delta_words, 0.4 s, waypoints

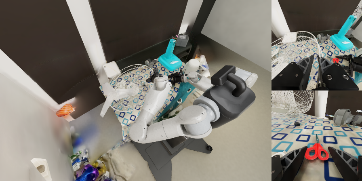R 298 981 756, -86 45 25, 28 0 96, 60. L 141 775 636, -7 61 79, 97 -13 19, 11. Camera 996, 0 84 54, 100 0 0

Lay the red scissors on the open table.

R right 2 down 8 away 2 tipaway 0 close 41 L away 1 tipaway 0 close 11
